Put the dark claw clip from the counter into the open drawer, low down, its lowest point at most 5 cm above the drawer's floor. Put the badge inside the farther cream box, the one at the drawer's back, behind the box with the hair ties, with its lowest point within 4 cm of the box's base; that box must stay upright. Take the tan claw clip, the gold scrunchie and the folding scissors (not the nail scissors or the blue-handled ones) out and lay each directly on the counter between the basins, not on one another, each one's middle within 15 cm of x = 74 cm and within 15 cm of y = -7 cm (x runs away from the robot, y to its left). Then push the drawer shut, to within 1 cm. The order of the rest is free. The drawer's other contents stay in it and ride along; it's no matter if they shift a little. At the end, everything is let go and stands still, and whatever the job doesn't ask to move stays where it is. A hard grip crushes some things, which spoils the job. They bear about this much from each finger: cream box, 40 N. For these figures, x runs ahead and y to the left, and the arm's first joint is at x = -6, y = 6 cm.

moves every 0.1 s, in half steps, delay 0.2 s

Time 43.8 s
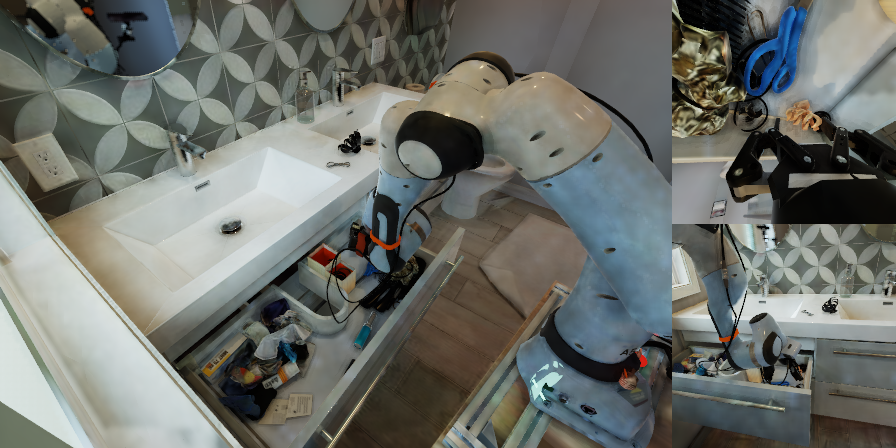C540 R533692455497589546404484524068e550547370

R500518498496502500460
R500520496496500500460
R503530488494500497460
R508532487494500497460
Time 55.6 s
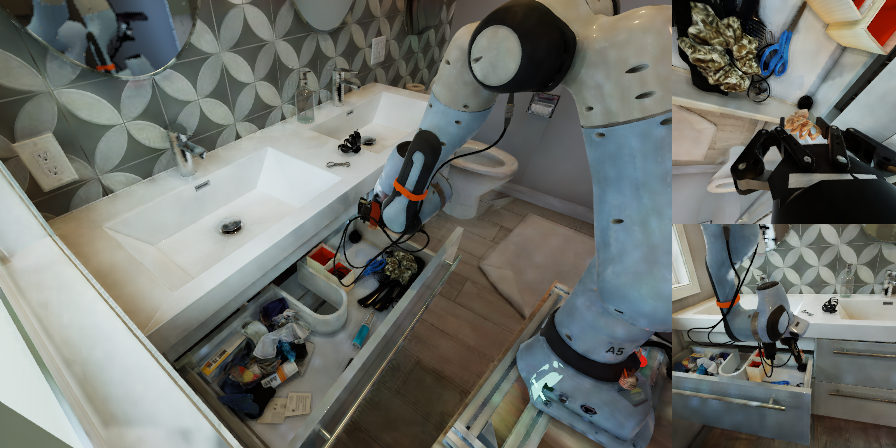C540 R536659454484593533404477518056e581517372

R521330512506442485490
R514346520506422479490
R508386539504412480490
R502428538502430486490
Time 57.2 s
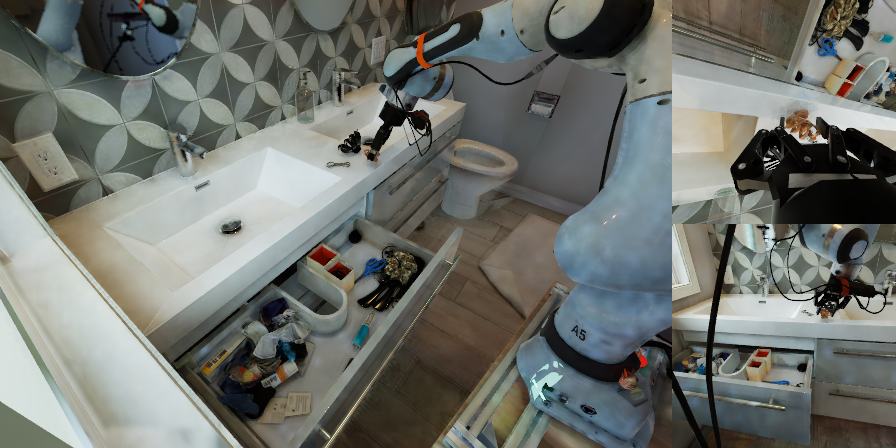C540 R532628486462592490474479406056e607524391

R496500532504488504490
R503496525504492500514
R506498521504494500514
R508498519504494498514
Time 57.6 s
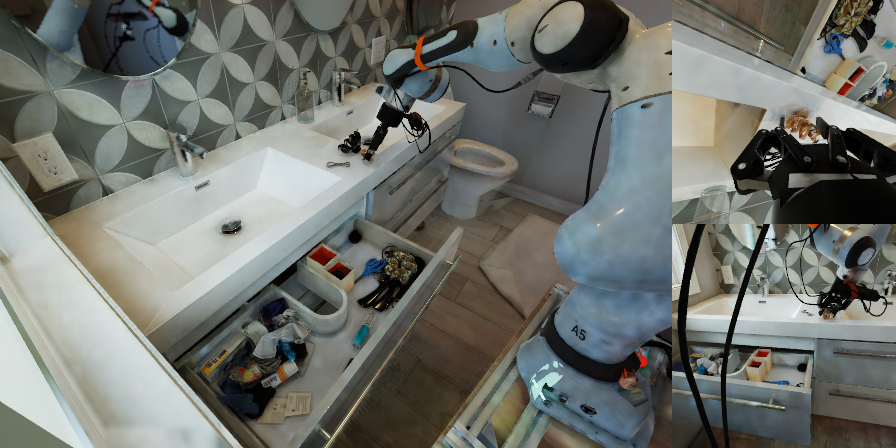C540 R530630489459590487481478404056e608530396

R508496519504494498509
R506496515
R505498511
R503500506
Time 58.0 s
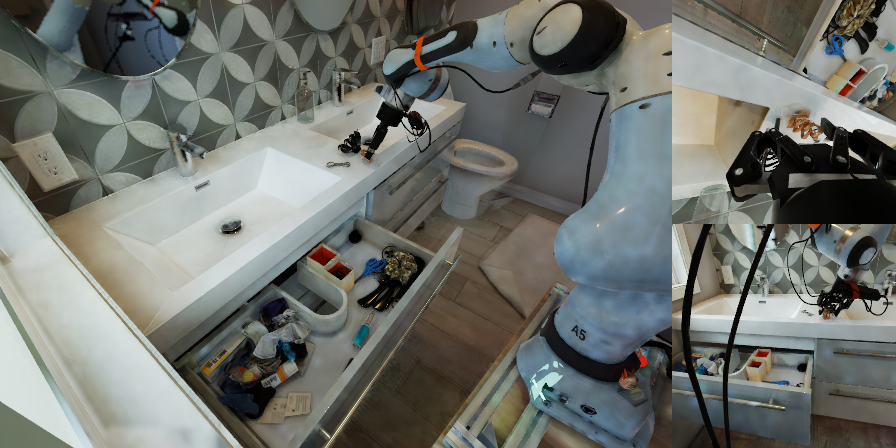C540 R530629491460591488483479404069e608531397

hold
hold
hold
hold
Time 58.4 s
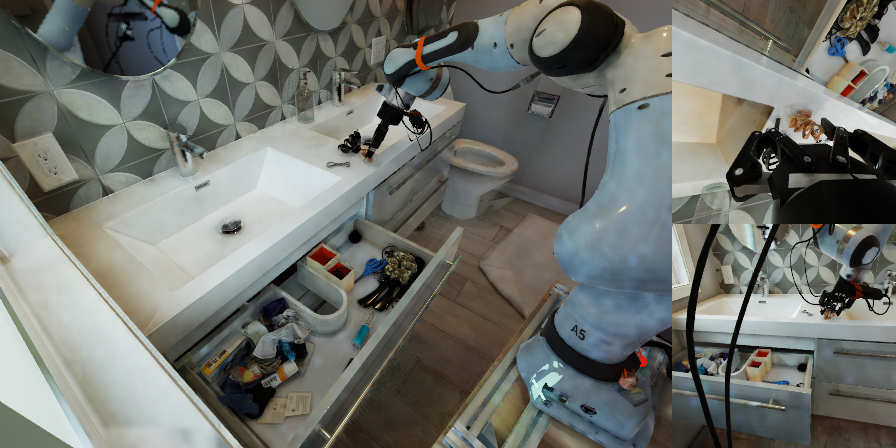C540 R531629492459591488483479404070e608532398

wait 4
R510474503
R515450508502500496500
R501418524511498489509
R484396536520496482509
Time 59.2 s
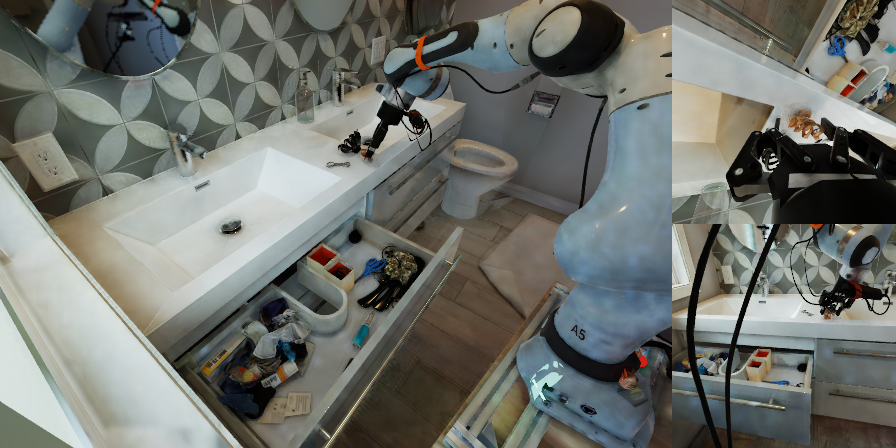C540 R531628492459590488484479404070e608532397

R450394551522496480513
R421402560520496480506
R424446554520498480505
R434490551518500480500
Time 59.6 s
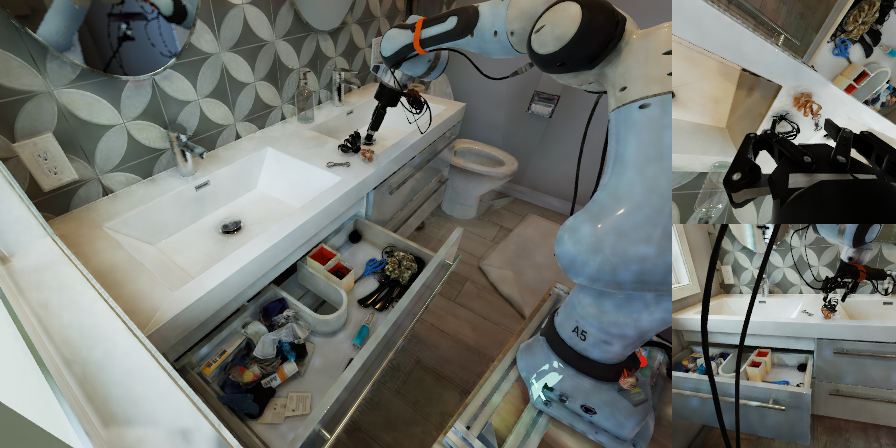C540 R527613498466594495487490401085e603531396

R457518540511502487500
R479524530507504493500
R493516523
R500506520
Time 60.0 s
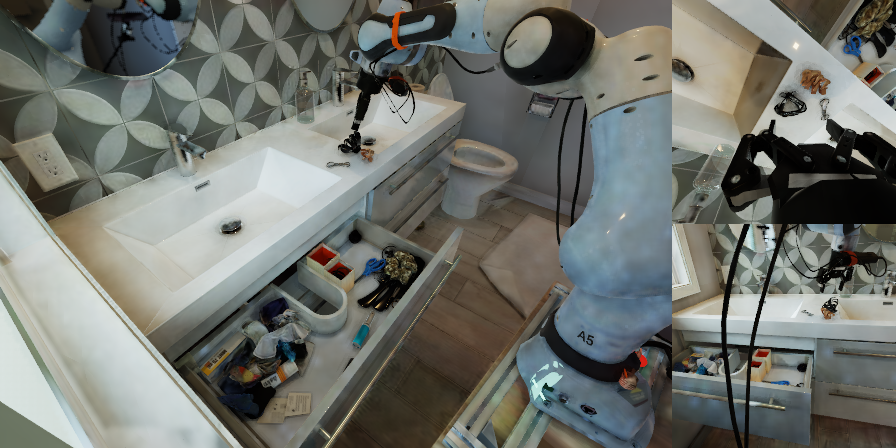C540 R518611502474596502489498401085e596535397

R498498516
R495496511
R493498507
R494502503
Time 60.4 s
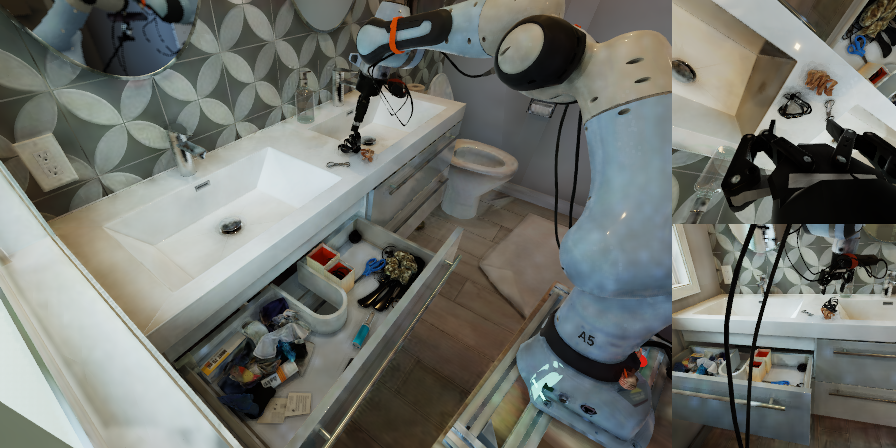C540 R519611504474596503487499401085e595537398

R496504502
hold
hold
hold
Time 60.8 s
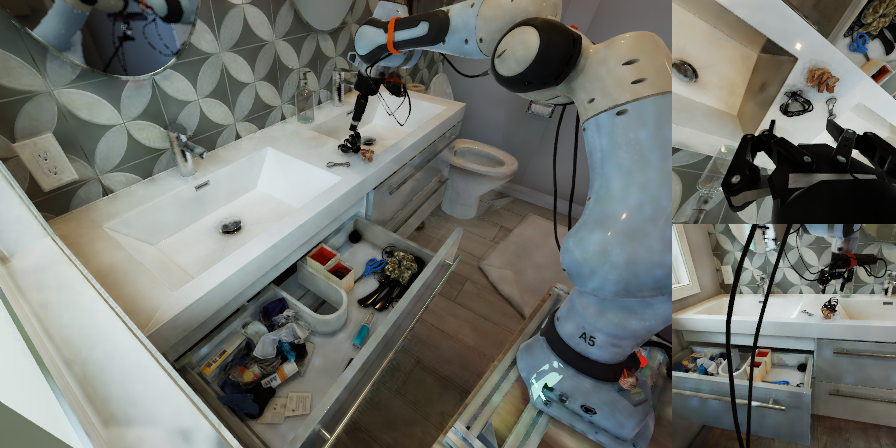C540 R518612504474597503486500401085e594537398

hold
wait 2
R498532498
R494564495500504500500
R488588497
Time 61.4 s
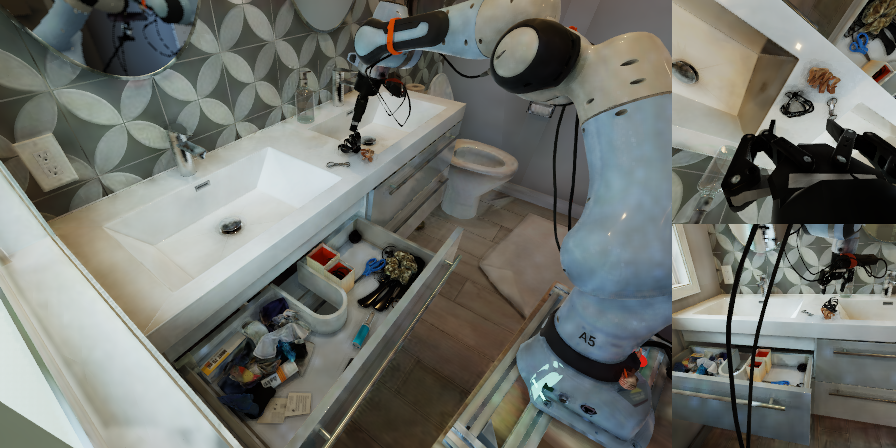C540 R518612505474597503486500401085e593538398

R484600498
R484588498
R484568500
R488546501
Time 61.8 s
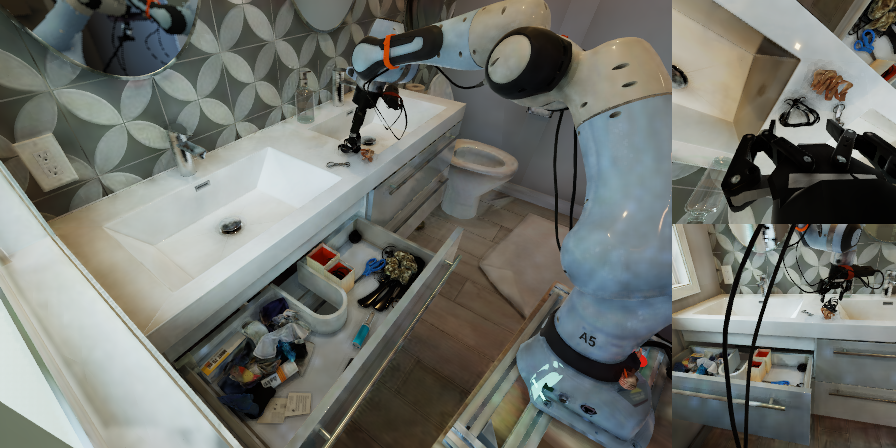C540 R517625504475597502485499401085e593541400

R492530501
R496514502
R498512502
R498512502502502500460
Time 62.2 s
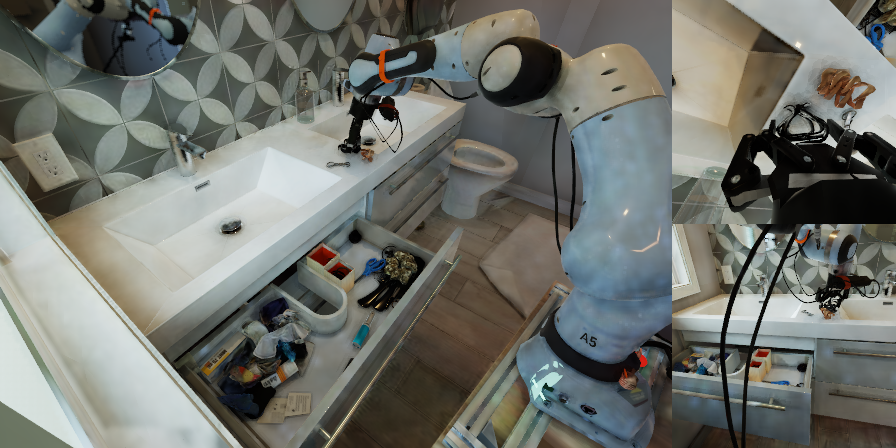C540 R515630504475597503485499401085e592544401

R498512502502502500460
R498512500502502500460
R500512500502502500460
R500512500502500500460
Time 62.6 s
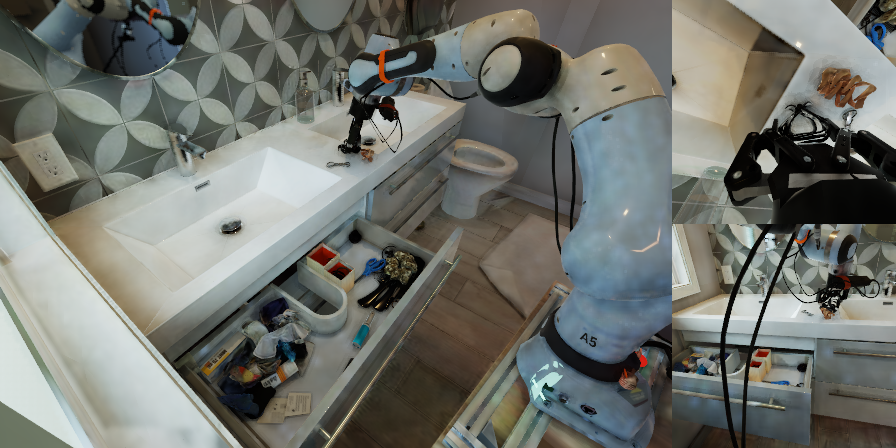C540 R515630504475597503484499401076e591544401

R500512498500500500460
R500512498
R500512498
R500512496
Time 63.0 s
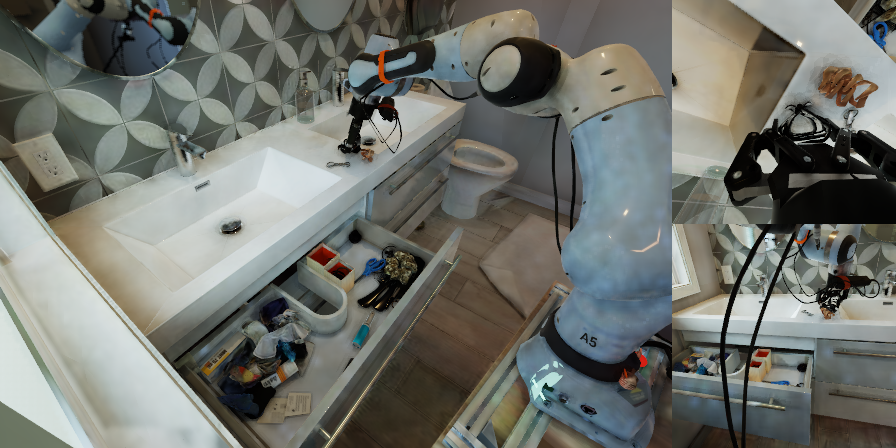C540 R515630505474597504484500401076e591544401

R500512496
R502494496
R504474496
R506448497
R509424495
R509424495
R509434491
R509452489
R508468487
R507474489
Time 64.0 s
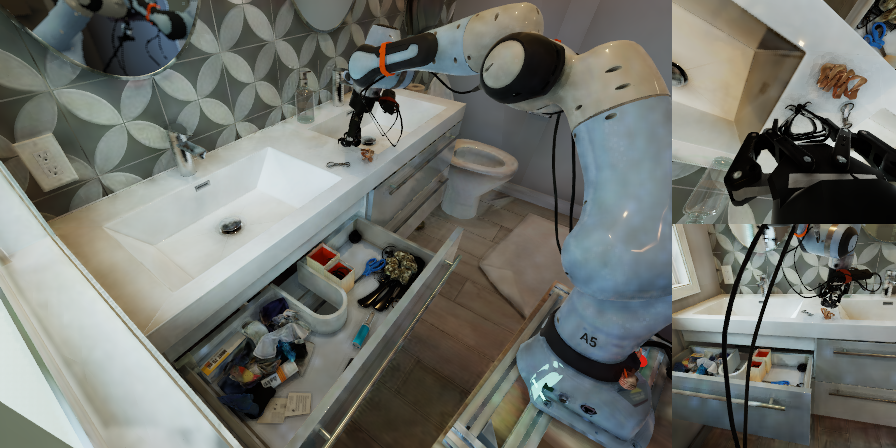C540 R515624506474597506484501401076e592542400

R505476491
R503480492
R501486494
R498494496
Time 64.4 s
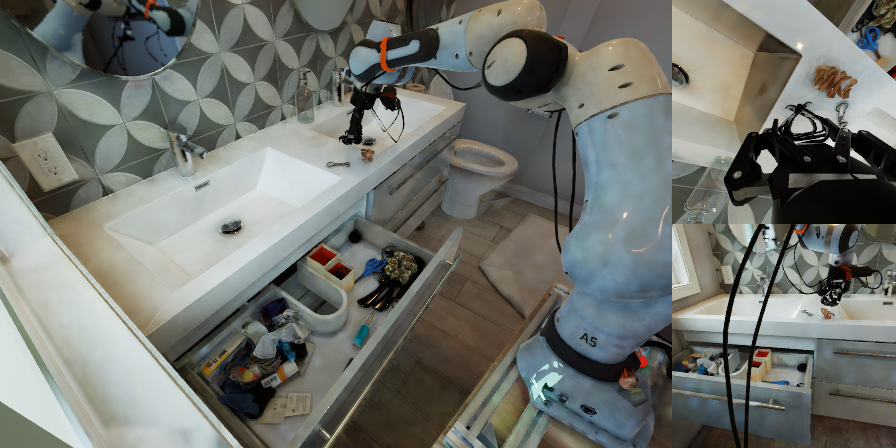C540 R516621505475597504484500401076e592541399

hold
R498506498
R500506500
R500506500
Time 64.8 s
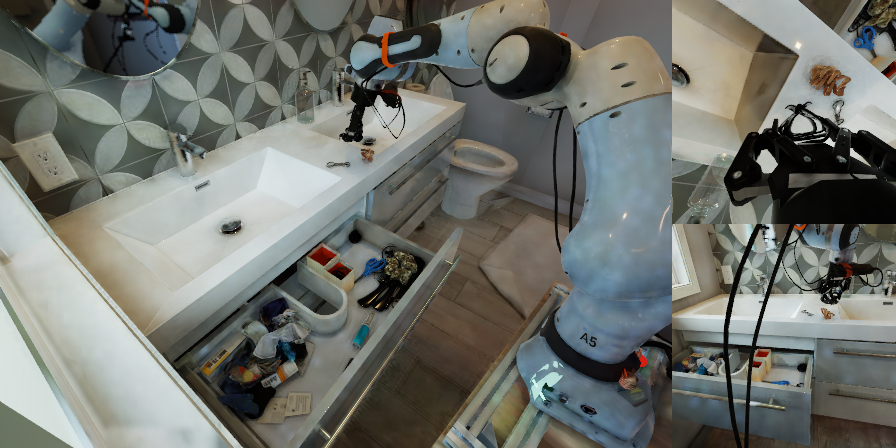C540 R516620504475597503484499401076e592540399

R500506500
R500504500
hold
hold
hold
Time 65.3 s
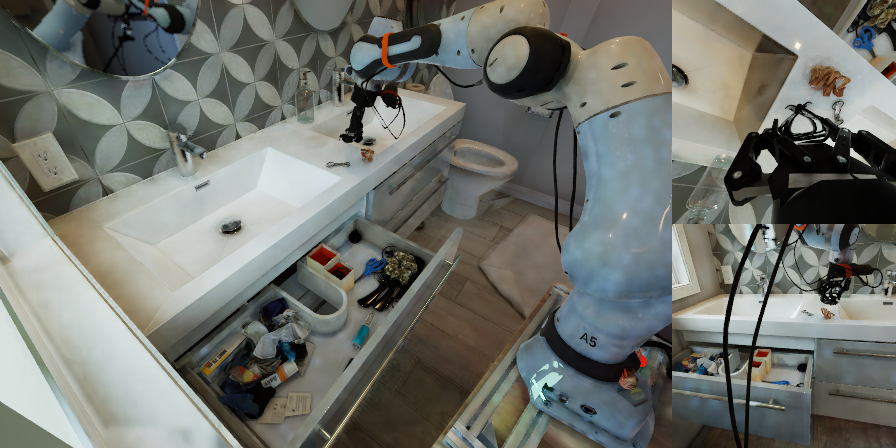C540 R516620504475597503484499401076e592540399

hold
R510482481502506498490
R521464458504512496490
R541452416505526494490
R562442376505536491490
R582454340505544489490
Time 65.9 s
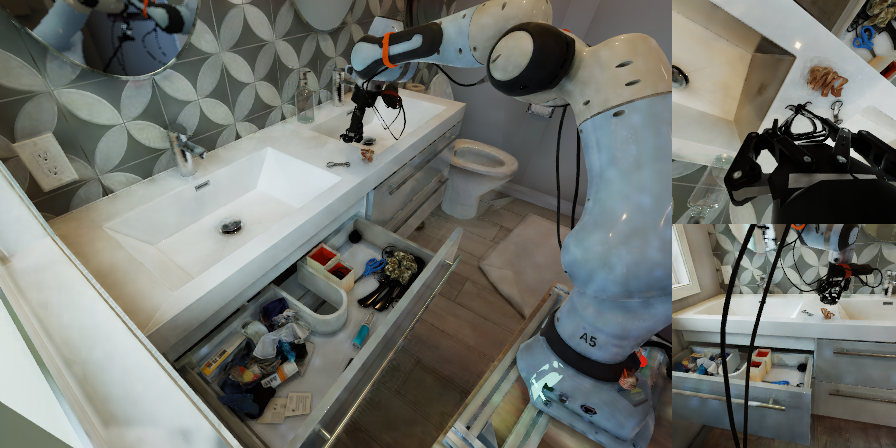C540 R517618502474597505481500402076e594534395

R596468320508550487490
R606504306506552487490
R609540295504554486490
R598582302503554490490
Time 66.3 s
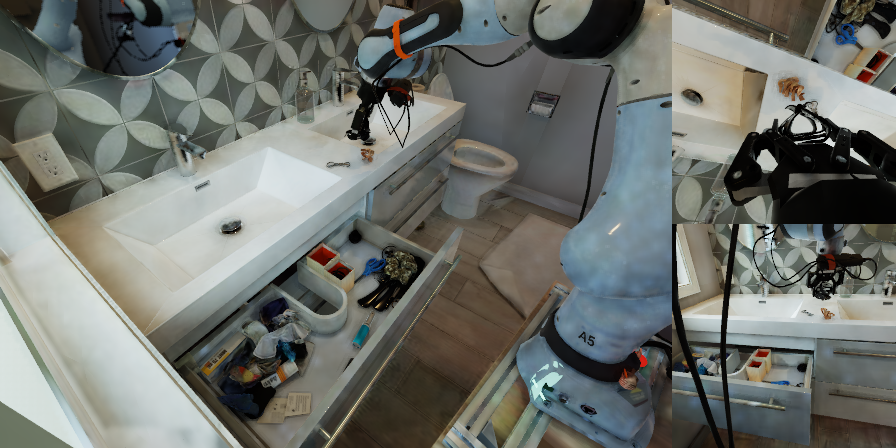C540 R523610485478597513461504408076e598516380

R584598322505552494490
R559612352506550499490
R540622374506548501490
R513634403506546503490
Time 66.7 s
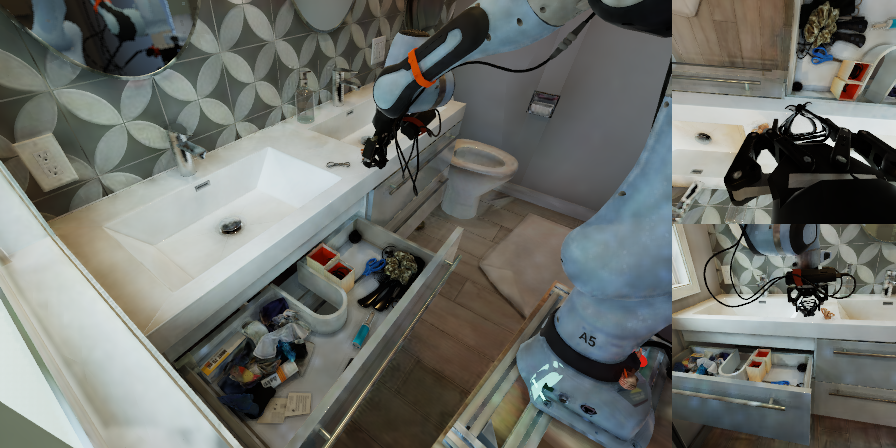C540 R535625459485598517439504421076e600505365

R492644425504546504490
R467652450501544506490
R447662470501542506490
R435670489501538508490
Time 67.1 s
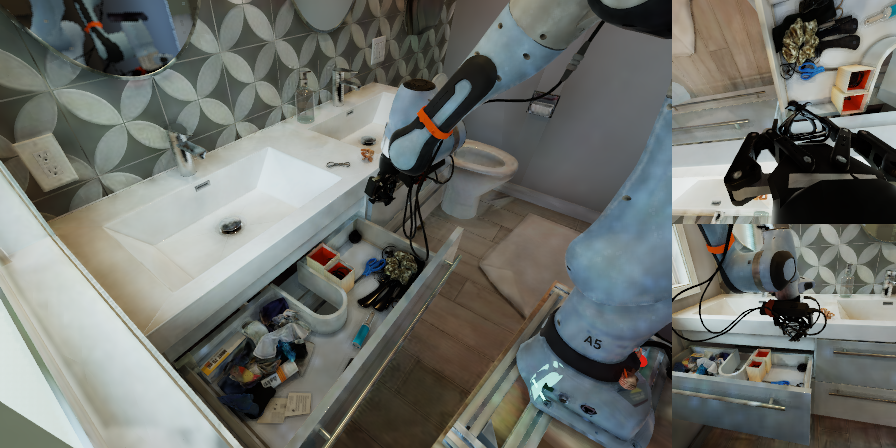C540 R538645445489597521422505438076e595507365

R427674504501536506490
R428674518501530506490
R428674528502524504490
R440654532504518504490
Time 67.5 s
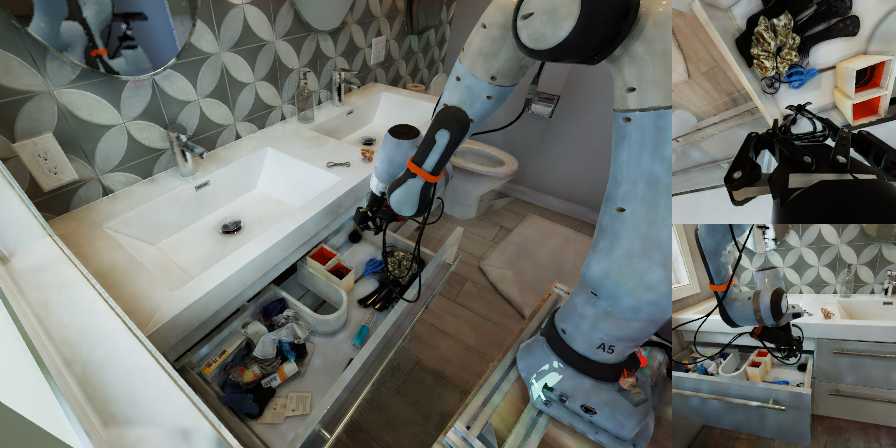C540 R531668441490597521411501454076e581518375

R450634533504512504490
R460604530504508502490
R465578526504506502490
R470556521
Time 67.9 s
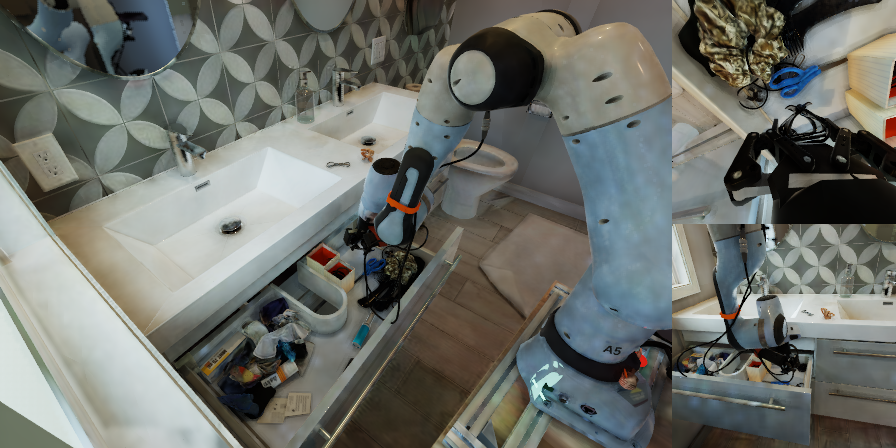C540 R526688443491597522408500460076e569533382

R472542517
R475530511
R477520508
R479514506502500502514
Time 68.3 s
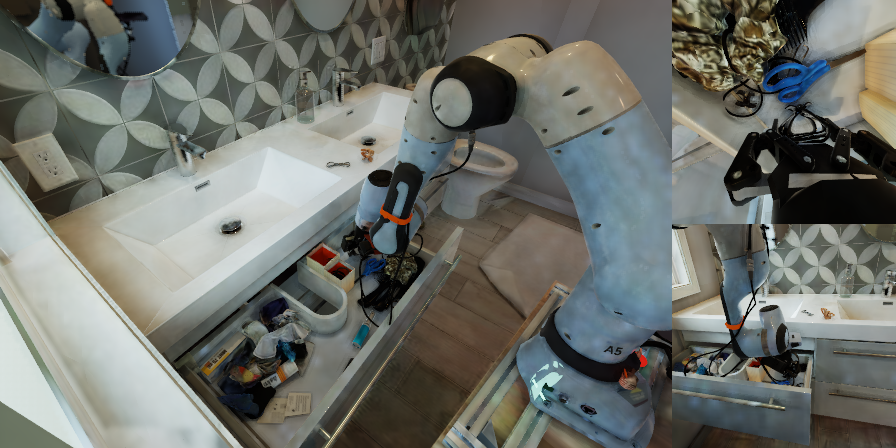C540 R525695445491597523408501462076e566540384

R479510504502500502509
R481508504502500502509
R482508502
R484508500
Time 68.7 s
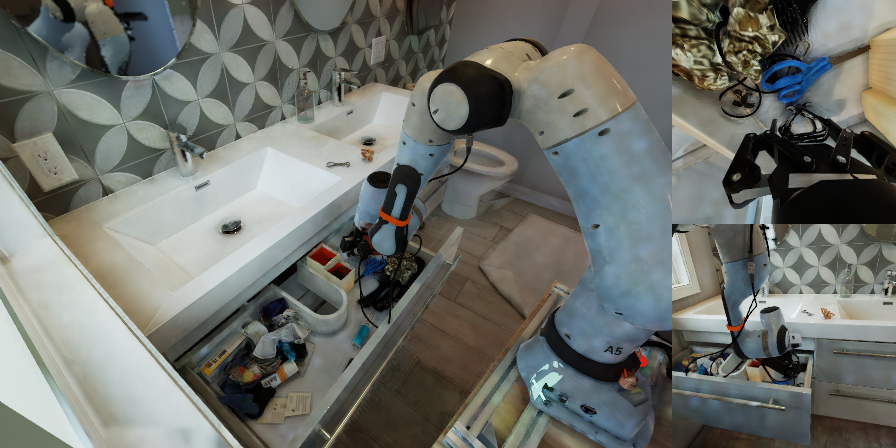C540 R525695446491597523408500462085e565541384

R488508499
R494506499
hold
hold
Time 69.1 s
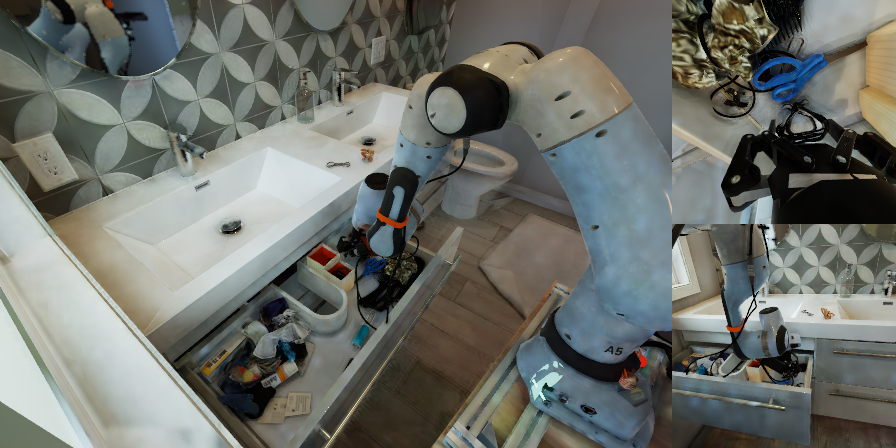C540 R522696446490597523408500462085e564542384

R504498502
R502496500
hold
hold
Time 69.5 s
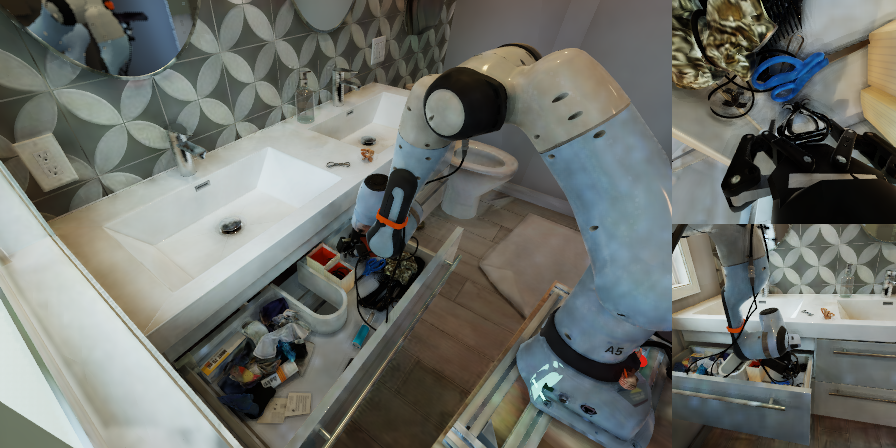C540 R523697446490597524407500462085e564543384

hold
hold
hold
hold
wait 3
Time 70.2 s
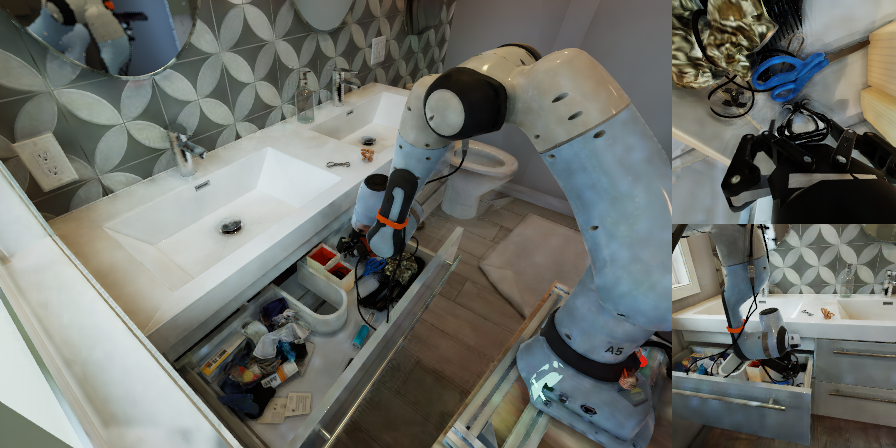C540 R522696446490597524408500462085e564543384

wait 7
R509472489498498498500
R516444480496496496500
R540408464489482489500
R564382449482470480500
R590376433473454475500
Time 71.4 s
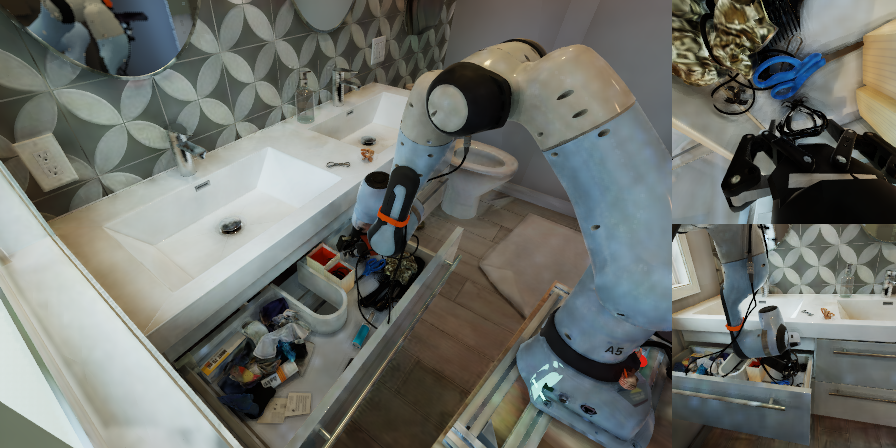C540 R523692445491597523408501460085e568537383

R609376426469446472500
R626412415465440474500
R637448410464438478500
R616498418468446482500
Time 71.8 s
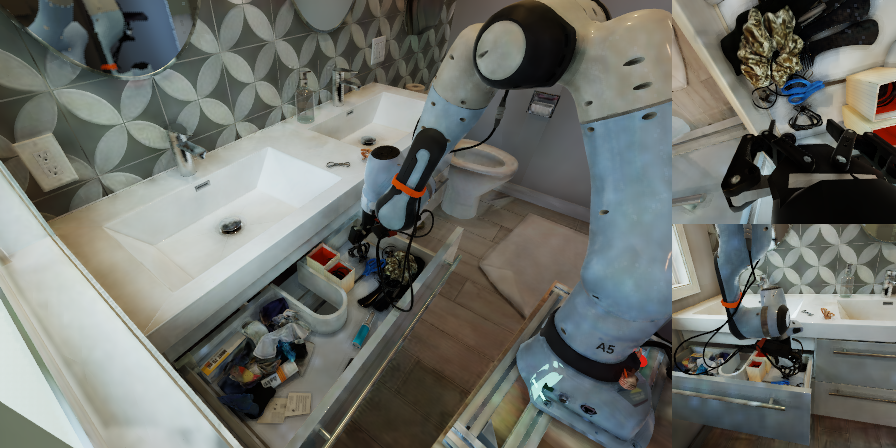C540 R536676437500600509420505441085e582523382

R590534431471456489500
R547536453481470494500
R515526472486482498500
R496516485492490499500
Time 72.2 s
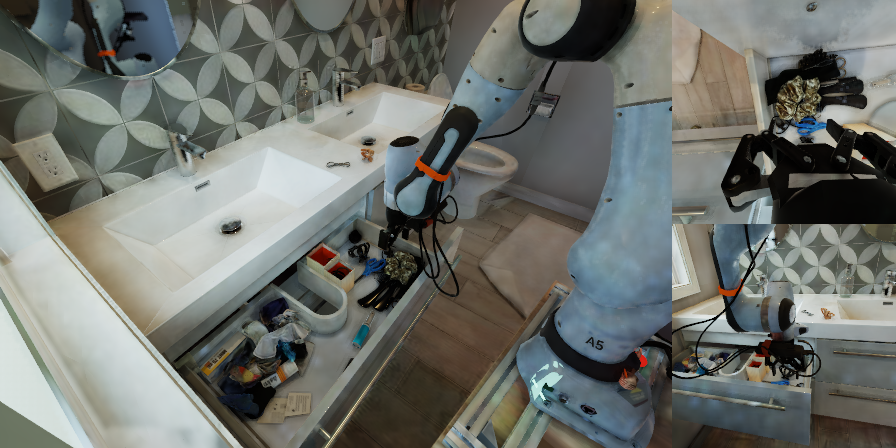C540 R554676428508600496435502424085e592517380

R489510495494492501500
R490508497496494502500
R492508499496496502500
R492508501
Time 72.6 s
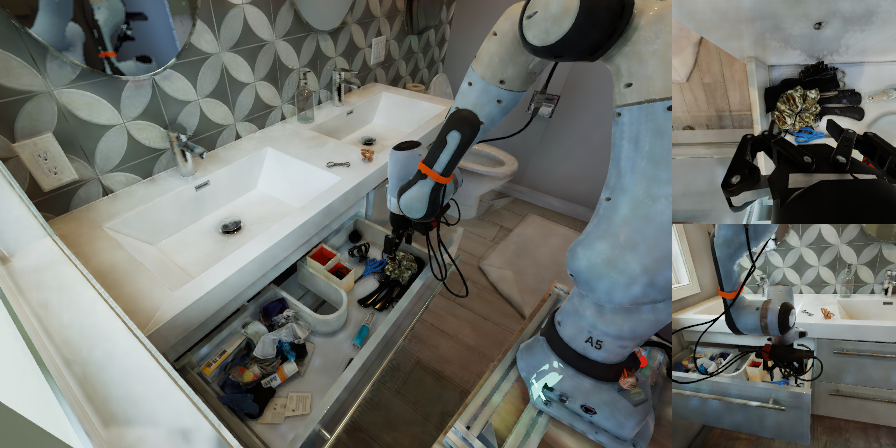C540 R554677426509599495438501421085e593518381

R494508501
R494506503
R496504504
R496502502
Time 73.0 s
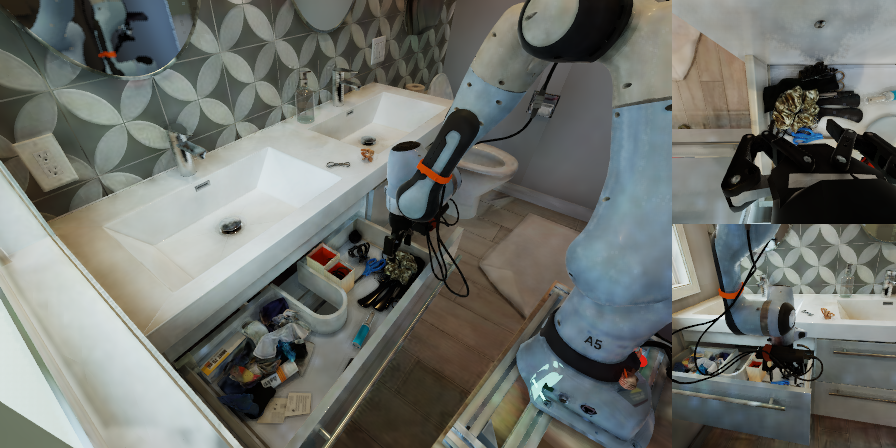C540 R554678426508599494439500421085e593518382

hold
hold
hold
hold
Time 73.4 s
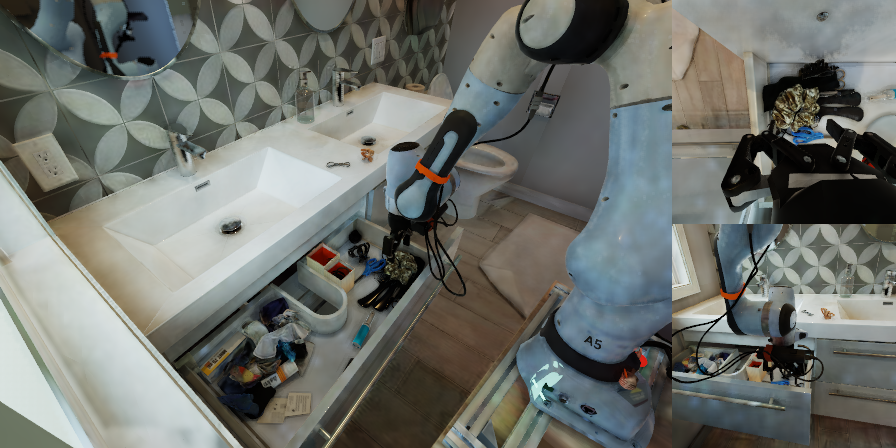C540 R553678426508599493439499421085e593519383

hold
R509520495
R517542492
R519558490
R519568494
R512562499
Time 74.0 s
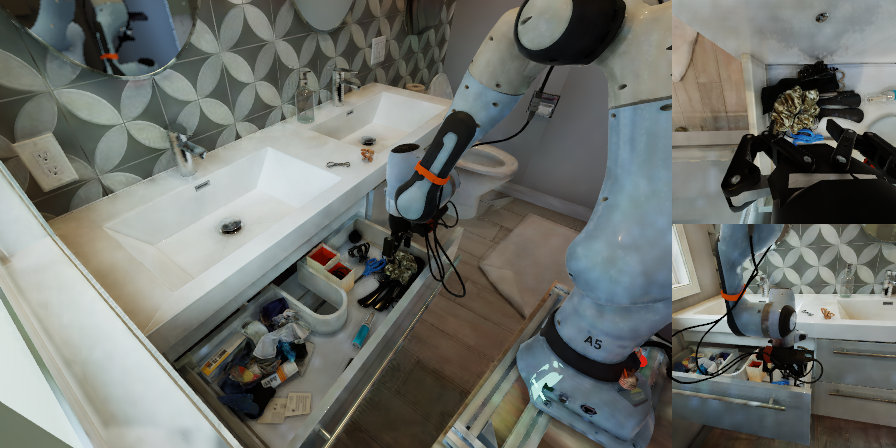C540 R555681424508599491438498422085e592521384

R508552505506496501500
R503540508506496501500
R501530510506496499500
R499520512506498499500
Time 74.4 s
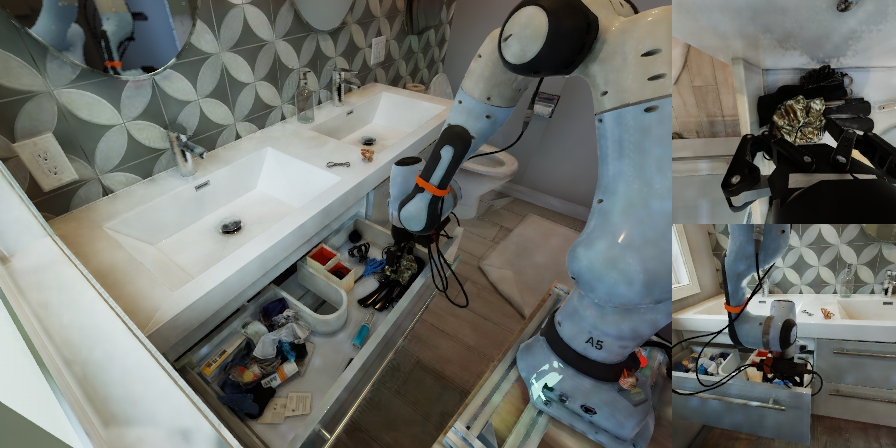C540 R557689423508599490438497422085e590525388

R499512512506498501500
R499508512508498501460
R499506510508498501460
R501506508506498501460
